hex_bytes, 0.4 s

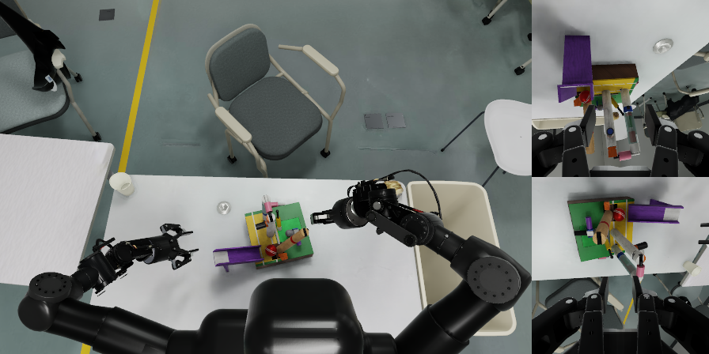R 142 977 307, -42 89 16, -90 -38 -20, 30. L -239 1168 293, 59 73 34, -35 -15 92, 56. Camera 1372, 0 91 41, 100 0 0

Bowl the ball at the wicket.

800800800800800800A797F88167F9800800800580
